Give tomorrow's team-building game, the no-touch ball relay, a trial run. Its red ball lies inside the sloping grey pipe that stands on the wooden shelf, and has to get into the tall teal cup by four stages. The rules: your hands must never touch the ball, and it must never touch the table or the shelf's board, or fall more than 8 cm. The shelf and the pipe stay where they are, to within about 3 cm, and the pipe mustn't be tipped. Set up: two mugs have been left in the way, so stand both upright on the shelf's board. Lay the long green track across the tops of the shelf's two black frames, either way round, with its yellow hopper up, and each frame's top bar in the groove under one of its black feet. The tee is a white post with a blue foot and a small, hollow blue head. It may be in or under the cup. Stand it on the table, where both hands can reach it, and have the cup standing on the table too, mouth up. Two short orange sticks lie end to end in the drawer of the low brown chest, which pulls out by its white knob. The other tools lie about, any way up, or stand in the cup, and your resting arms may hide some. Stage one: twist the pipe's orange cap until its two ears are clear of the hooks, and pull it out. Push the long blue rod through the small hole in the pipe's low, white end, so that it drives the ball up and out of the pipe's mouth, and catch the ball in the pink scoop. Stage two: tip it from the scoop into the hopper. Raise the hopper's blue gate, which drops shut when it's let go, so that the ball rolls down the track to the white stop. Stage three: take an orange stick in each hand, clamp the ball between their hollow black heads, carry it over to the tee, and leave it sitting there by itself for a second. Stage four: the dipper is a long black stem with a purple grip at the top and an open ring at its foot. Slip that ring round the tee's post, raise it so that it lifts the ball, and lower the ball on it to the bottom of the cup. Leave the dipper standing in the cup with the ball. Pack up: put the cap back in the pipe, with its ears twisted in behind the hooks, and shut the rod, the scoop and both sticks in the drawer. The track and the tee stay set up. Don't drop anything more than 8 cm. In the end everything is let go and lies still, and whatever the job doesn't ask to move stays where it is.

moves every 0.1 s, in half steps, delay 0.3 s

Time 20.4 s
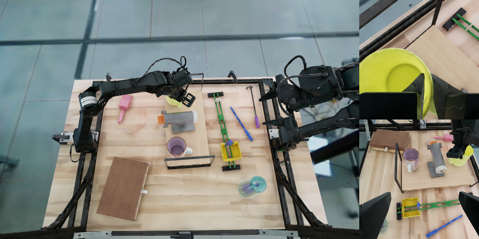C566 R565662327426567502502499600081 L498723382531588537578499437007

L500506500
L500508500
L500510500499498503494
L500510500
L500508500
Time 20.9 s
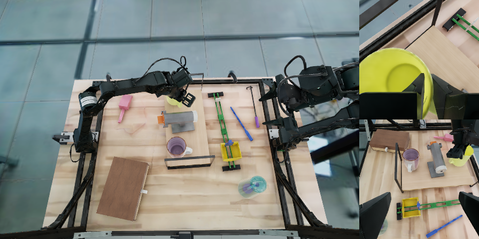C566 R565662327426567502502499600081 L498724382531588537578499437007

L498512501
L500510500
L500510500498500501494
L501508502
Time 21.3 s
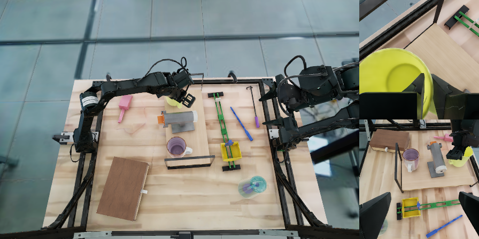C566 R565662327426567502502499600081 L498726382529588537578500438007

L502508499
L500508500
L500510500
L500506500500500500518
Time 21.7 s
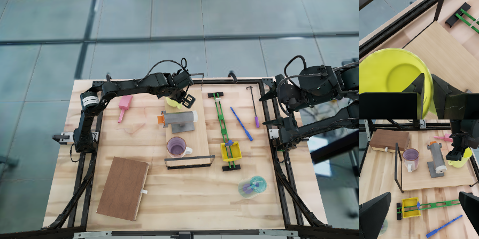C566 R565662327426567502502499600081 L498727382529588537578500438007

L500504500501500502518
L500500500500500500514
hold
hold
